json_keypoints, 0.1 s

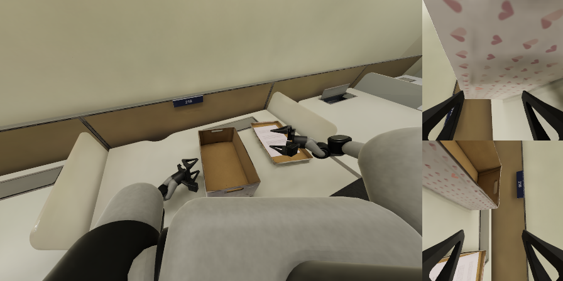R 482 -249 216, 49 81 -32, 36 15 92, 85. L 398 137 98, 68 -72 -15, -24 -3 -97, 84. Base. Camera 63 62 642, 69 0 -72, 0 -100 0
{"right": {"points": [423.2, -345.8, 254.7, 463.6, -256.5, 167.9, 501.3, -241.2, 264.4]}, "left": {"points": [316.3, 223.3, 115.5, 385.5, 135.5, 47.4, 410.2, 138.3, 148.8]}, "base": [0.0, 0.0, 0.000]}

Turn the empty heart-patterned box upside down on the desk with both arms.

{"right": {"points": [412.6, -338.7, 243.3, 451.1, -245.8, 159.2, 487.6, -232.1, 257.1]}, "left": {"points": [317.5, 219.4, 105.9, 386.4, 131.5, 37.6, 411.6, 134.6, 138.9]}, "base": [-0.3, 0.0, 0.000]}
